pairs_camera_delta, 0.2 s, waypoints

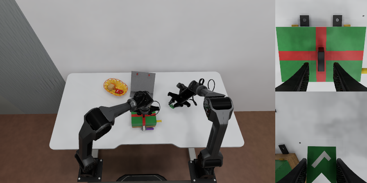R 225 84 1087, -45 48 75, 85 48 21, 33. L 37 125 993, -1 38 92, 100 -4 3, 32. Camera 1027, 0 -54 -84

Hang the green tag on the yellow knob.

R: position x=-13 y=+43 z=-34 rotation rx=-18.0 ry=+6.6 rz=+23.8 grip=-11 | L: position x=+0 y=+0 z=+0 grip=+1
